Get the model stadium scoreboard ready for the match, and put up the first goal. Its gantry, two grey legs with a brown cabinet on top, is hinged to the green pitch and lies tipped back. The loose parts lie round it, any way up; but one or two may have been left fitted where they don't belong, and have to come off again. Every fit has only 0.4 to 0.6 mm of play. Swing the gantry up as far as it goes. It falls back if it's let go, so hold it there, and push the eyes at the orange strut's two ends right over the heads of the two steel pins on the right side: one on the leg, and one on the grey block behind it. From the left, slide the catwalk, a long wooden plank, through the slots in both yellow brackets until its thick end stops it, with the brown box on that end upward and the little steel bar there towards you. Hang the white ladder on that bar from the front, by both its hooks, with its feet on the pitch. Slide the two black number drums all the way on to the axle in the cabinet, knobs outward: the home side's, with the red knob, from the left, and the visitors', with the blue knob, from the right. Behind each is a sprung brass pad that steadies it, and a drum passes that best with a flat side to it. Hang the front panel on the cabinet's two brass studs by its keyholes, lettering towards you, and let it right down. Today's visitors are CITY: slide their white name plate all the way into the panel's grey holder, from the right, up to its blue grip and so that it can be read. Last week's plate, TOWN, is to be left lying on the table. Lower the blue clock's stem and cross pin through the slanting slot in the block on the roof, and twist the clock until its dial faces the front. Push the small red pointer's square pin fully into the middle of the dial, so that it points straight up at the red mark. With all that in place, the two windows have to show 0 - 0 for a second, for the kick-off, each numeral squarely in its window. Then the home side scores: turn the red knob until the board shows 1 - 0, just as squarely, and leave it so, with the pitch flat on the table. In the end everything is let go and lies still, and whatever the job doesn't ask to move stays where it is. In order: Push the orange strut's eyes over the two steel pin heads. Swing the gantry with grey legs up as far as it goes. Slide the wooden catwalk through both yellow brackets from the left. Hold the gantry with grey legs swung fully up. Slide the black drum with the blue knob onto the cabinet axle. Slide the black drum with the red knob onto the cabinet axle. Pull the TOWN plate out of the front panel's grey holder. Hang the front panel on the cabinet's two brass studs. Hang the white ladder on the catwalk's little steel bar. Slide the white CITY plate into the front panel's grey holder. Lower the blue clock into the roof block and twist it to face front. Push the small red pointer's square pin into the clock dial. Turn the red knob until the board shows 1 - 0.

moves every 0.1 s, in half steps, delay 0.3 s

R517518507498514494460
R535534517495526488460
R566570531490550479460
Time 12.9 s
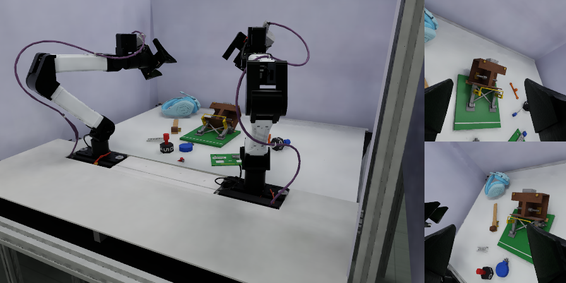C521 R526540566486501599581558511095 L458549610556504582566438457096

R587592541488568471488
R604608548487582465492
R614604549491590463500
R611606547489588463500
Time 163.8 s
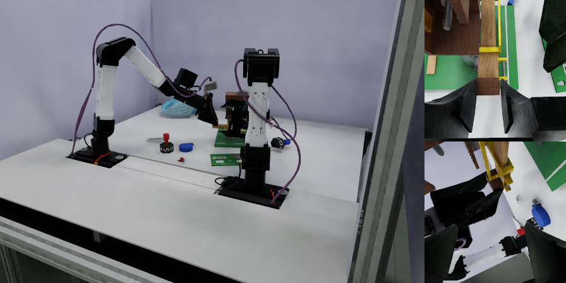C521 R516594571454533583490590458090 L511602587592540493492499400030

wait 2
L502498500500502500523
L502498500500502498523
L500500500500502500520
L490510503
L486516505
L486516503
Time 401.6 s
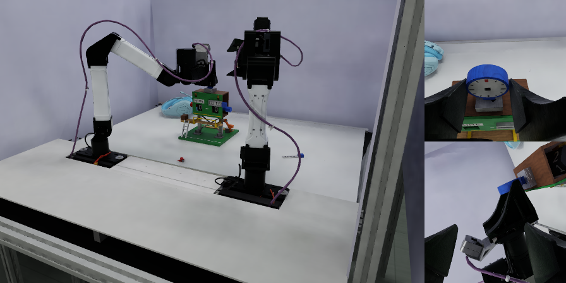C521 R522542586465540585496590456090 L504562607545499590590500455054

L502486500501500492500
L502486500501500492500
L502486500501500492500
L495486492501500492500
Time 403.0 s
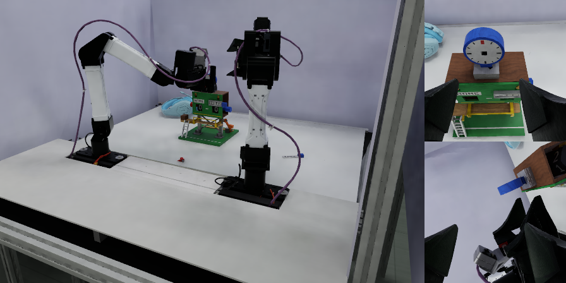C521 R522542586465540585496590456090 L499568596543509590590501457081

L440550451446476504463
L439560439435476507472
L444572425425476508500
L449584412415474511500
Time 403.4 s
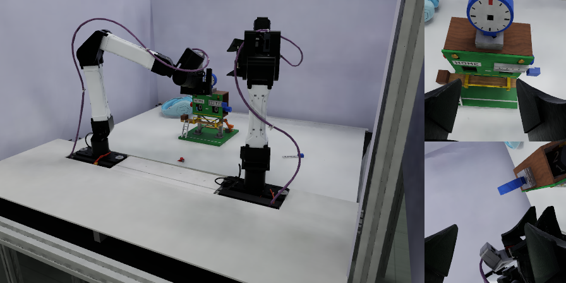C521 R522542586465540585496590456090 L495573589536529589593492464059

L449586404407472511500
L452584396403470510500
L452578392399470510500
L455574390397470510500
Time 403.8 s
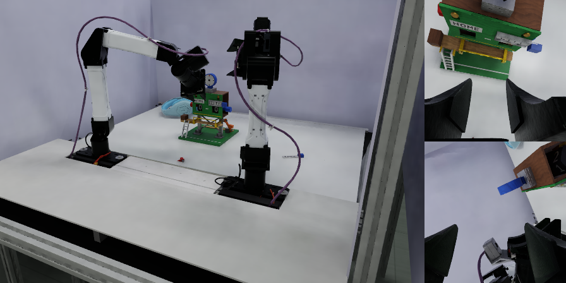C521 R522542586465540585496590456090 L492578580530555578595480477045

L457570390397470510500
L458566396397470510500
L458566396397472510500
L450574402401474512500
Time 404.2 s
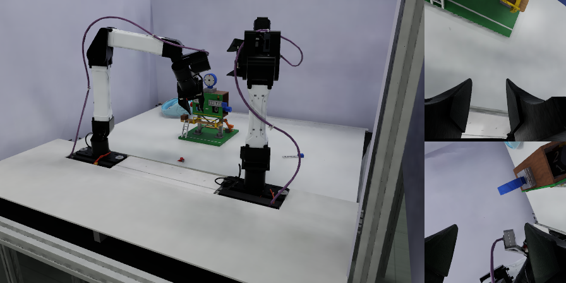C521 R522542586465540585496590456090 L490588566523584549597475497045

L449572406403474512500
L456564426419474508500
L464556447434474503500
L471556460454480502500
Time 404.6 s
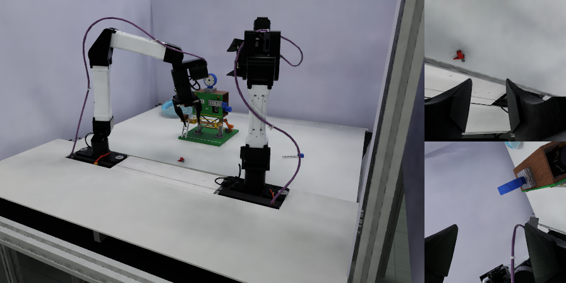C521 R522542586465540585496590456090 L485598554515598510597483519045

L477556464468486503500
L476552468479492508500
L470550474485494513500
L472538480489494513500
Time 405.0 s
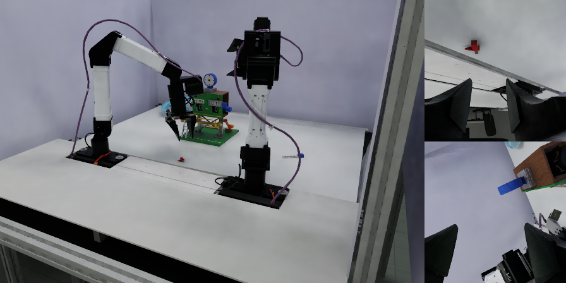C521 R522542586465540585496590456090 L479610548511598484594494532045

L471530484489496513500
L473518484491496511500
L475514484491496511500
L471514486491496513500
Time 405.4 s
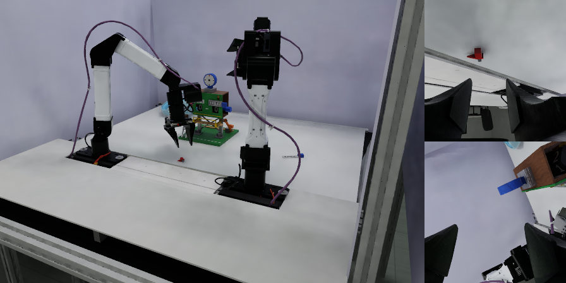C521 R522542586465540585496590456090 L479615546512597481594496534045

L469514485491496513500
L473512486491498513500
L479508490493498509500
L487502493495498508500
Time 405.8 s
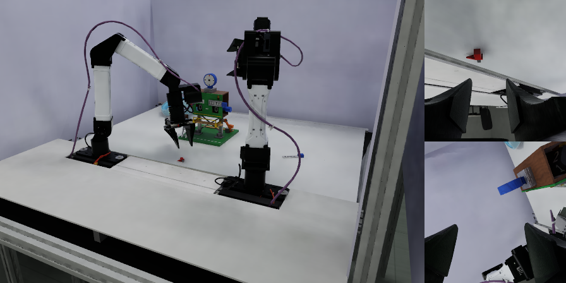C521 R522542586465540585496590456090 L479616546512597480594496535045

L490502497
L494500500
hold
hold
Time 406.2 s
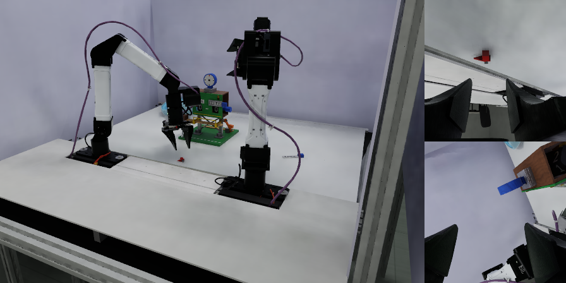C521 R522542586465540585496590456090 L476617544509597477593500536045

hold
hold
hold
hold
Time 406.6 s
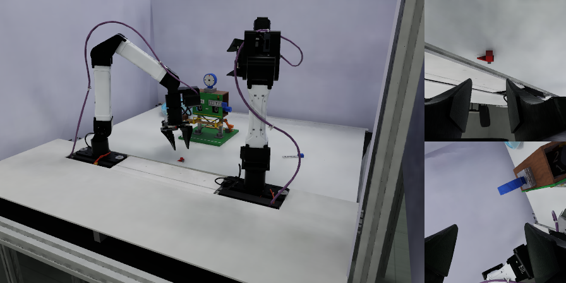C521 R522542586465540585496590456090 L475617544507597477593502537045

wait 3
L504512504500504498500
L504526506500508498500
L504540502500510498500
L502546496500510496500
L504540494500508496500
L506532496500506494500
L510522497501506492500
L508520497501506492500
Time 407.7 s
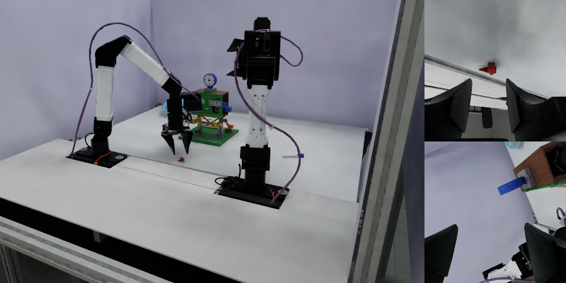C521 R522542586465540585496590456090 L475623544504597476594505535045

L504514496500506494500
L504508496500506496500
L502506496500504496500
L500504496500504496500
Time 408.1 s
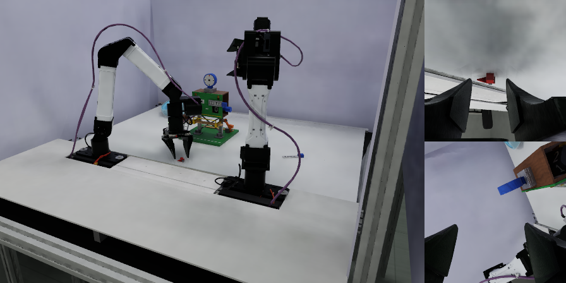C521 R522542586465540585496590456090 L475626544505597476594504534045

L500502496500504496500
L500502496
L500502496
hold
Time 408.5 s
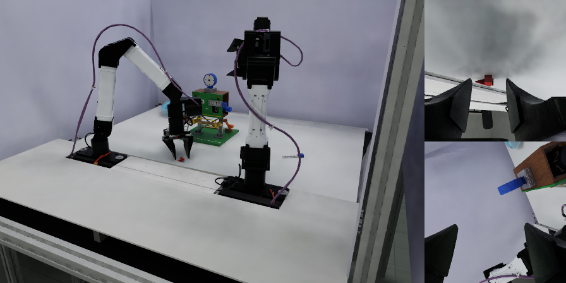C521 R522542586465540585496590456090 L476627544505597476594503534045

hold
hold
hold
hold
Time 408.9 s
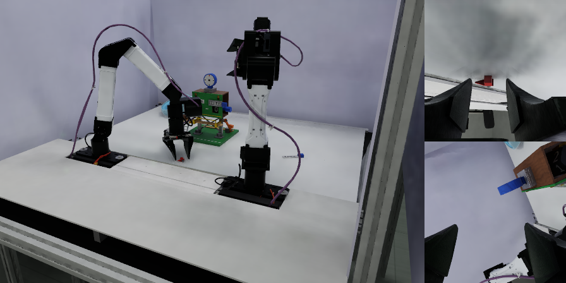C521 R522542586465540585496590456090 L476627544506597476594502533045

hold
hold
L496500500502500502460
L496500500502500502460
L498500502502500500467
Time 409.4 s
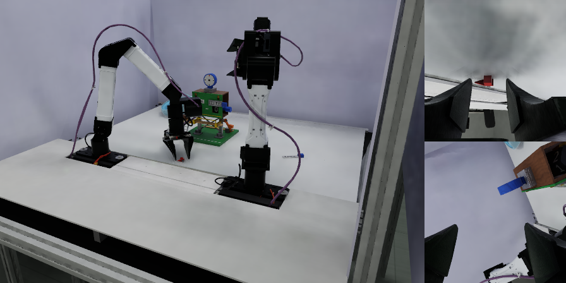C521 R522542586465540585496590456090 L476627543507597476595502533045

L498500504502500500476
L498498504500500500476
L498498504500500500476
L500480504500504496490
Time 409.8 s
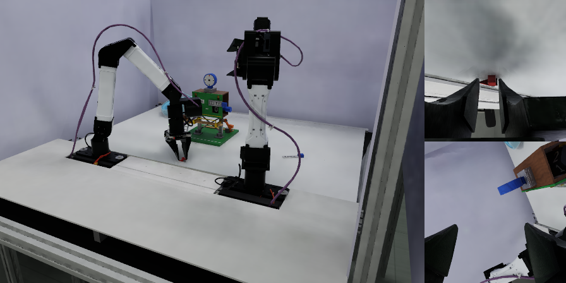C521 R522542586465540585496590456090 L476627543507597476595501532025

L502460506500510494490
L507448509502532474490
L519440514506552454490
L532438521511568435490
L536442525514578425490
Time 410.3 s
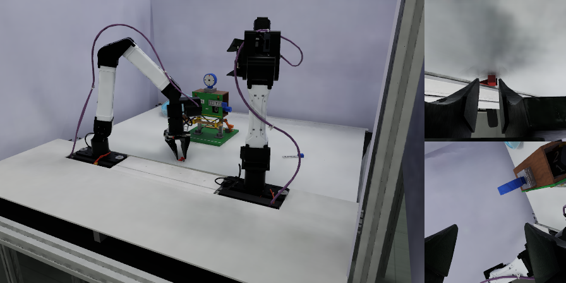C521 R522542586465540585496590456090 L475626543506597476596501529025

L532448523518580423490
L534450523522578424490
L536448525526576422490
L538446525530572422490
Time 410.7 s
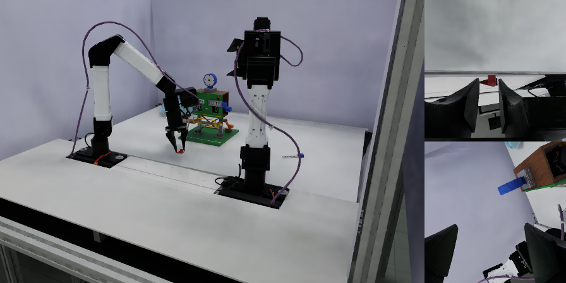C521 R522542586465540585496590456090 L476619545521595476598478500025

L540444527536570423490
L542442527540568423490
L544440530546566423490
L544438532548564422490
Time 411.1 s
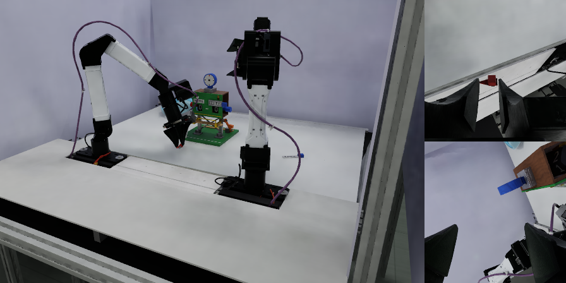C521 R522542586465540585496590456090 L477614548540588476582453466025

L544438532554562424490
L544434532556562422490
L545430534562560425490
L545428534564556425490
